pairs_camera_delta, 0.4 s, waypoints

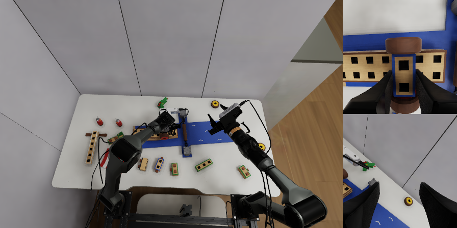R 203 -10 895, -39 -60 70, 79 -61 -9, 63. L -39 86 1091, -8 28 96, 100 -3 9, 31. Camera 1089, 0 -48 -88

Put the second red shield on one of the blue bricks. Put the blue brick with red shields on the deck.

R: position x=+0 y=+0 z=+0 rotation rx=-0.1 ry=+0.1 rz=-0.1 grip=+1 | L: position x=+8 y=+5 z=+9 rotation rx=-0.7 ry=-6.2 rz=+3.0 grip=-14
